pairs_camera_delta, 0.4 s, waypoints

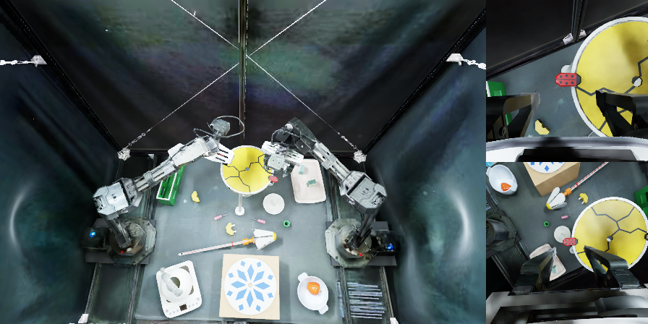R 128 36 1055, -17 74 65, -90 -38 20, 58. L -96 -24 1066, 15 6 99, 92 36 -16, 64. Camera 1250, 1 -43 -90

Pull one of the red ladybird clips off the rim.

R: position x=-3 y=+29 z=+27 rotation rx=+0.4 ry=-1.2 rz=-0.2 grip=+1 | L: position x=-1 y=+9 z=+57 rotation rx=-0.7 ry=-0.1 rz=+0.1 grip=+1
